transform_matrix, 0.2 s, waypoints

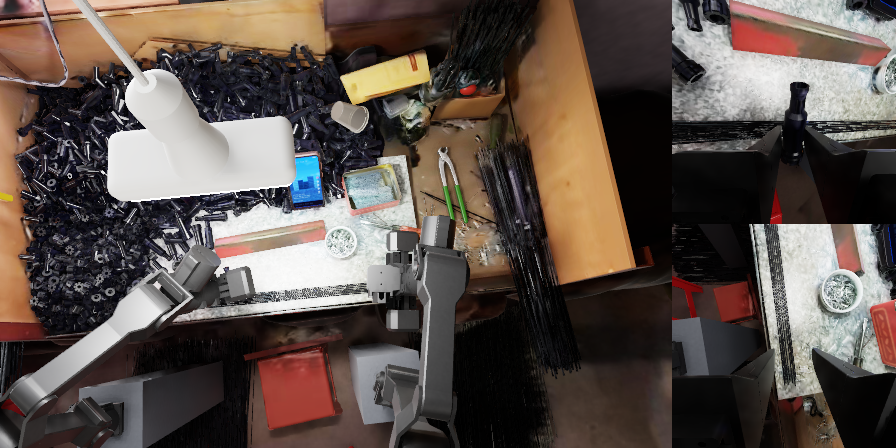R 219 -315 130, 10 31 -94, 99 -13 6, 34. L 247 14 80, 16 -36 -92, 8 -92 37, 17. Camera 133 -200 1006, 24 -3 -97, -11 -99 0
right matrix: 0.100 0.990 0.100 0.219 0.941 -0.127 0.313 -0.315 0.323 0.063 -0.944 0.130; gripper: 0.034
left matrix: 0.983 0.082 0.163 0.247 0.136 -0.924 -0.358 0.014 0.121 0.375 -0.919 0.080; gripper: 0.017

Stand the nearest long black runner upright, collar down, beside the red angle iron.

right matrix: 0.101 0.990 0.100 0.219 0.941 -0.127 0.313 -0.315 0.323 0.063 -0.944 0.130; gripper: 0.036
left matrix: 0.920 -0.206 0.335 0.256 -0.039 -0.895 -0.444 -0.014 0.391 0.395 -0.831 0.083; gripper: 0.011
